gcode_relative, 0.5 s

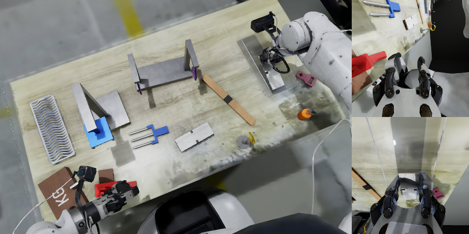R 500 -495 56, 22 0 -97, 0 -100 0, 48. L 269 105 119, 14 -88 -46, -30 -48 83, 41. Camera 219 -15 908, 24 -11 -96, -40 -91 0

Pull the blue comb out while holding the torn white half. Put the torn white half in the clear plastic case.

T1 G91 G1 X0.0 Y0.3 Z-9.4 A0.0 B0.0 C0.0 S4.0
T2 G91 G1 X0.0 Y10.8 Z0.3 A0.4 B0.8 C-0.4 S41.4
